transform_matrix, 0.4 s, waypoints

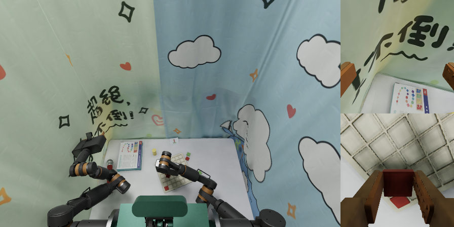R 346 -2 65, 0 0 -100, -22 -97 0, 23. L 468 399 351, 91 5 -41, 16 -96 22, 72. Camera -71 -40 1174, 64 2 -76, 0 -100 -2
right matrix: 0.975 -0.222 0.001 0.346 -0.222 -0.975 0.002 -0.002 0.000 -0.003 -1.000 0.065; gripper: 0.023
left matrix: 0.387 0.156 0.909 0.468 0.261 -0.964 0.055 0.399 0.884 0.216 -0.414 0.351; gripper: 0.072

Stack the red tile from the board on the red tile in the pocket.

right matrix: 0.969 0.247 0.007 0.294 0.247 -0.969 0.005 0.009 0.008 -0.003 -1.000 0.056; gripper: 0.018
left matrix: 0.387 0.157 0.909 0.468 0.262 -0.964 0.055 0.399 0.884 0.216 -0.414 0.351
